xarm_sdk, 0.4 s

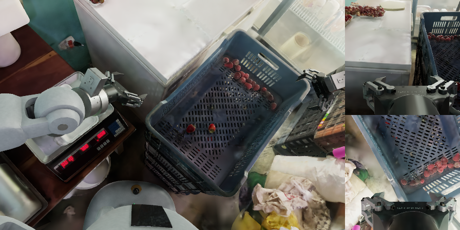R 498 -520 370, 16 -9 -98, 90 42 11, 102. L 459 70 333, 61 -48 -63, -59 -81 5, 102. Camera 140 45 989, 33 -15 -93, 8 -98 19
right.set_servo_cartesian([497.9, -519.9, 369.6, 173.4, 8.4, 114.4])
right.set_gripper_position(850)
left.set_servo_cartesian([459.0, 69.7, 333.0, 175.5, -50.8, -32.7])
left.set_gripper_position(850)

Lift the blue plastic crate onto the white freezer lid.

right.set_servo_cartesian([477.4, -511.8, 359.4, 177.9, 17.1, 123.9])
left.set_servo_cartesian([477.7, 12.7, 314.1, 175.5, -47.7, -32.8])
